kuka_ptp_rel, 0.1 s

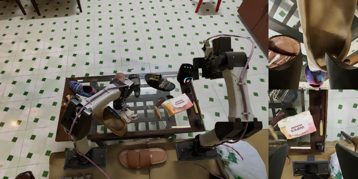R joints -3 87 106 -81 -1 -2, 301 -324 290, 48 -1 -88, -2 -100 1, 87. L joints -41 104 79 -76 -1 96, 239 150 90, -14 13 -98, -66 72 19, 42. Camera -134 48 964, 50 -3 -87, -7 -100 -1

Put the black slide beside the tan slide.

R: PTP_REL {A1 3.32, A2 3.16, A3 0.03, A4 2.36, A5 1.87, A6 4.80}
R: GRIP(86.6)
L: PTP_REL {A1 1.28, A2 -0.28, A3 2.31, A4 -1.89, A5 0.13, A6 -2.02}
L: GRIP(42.5)
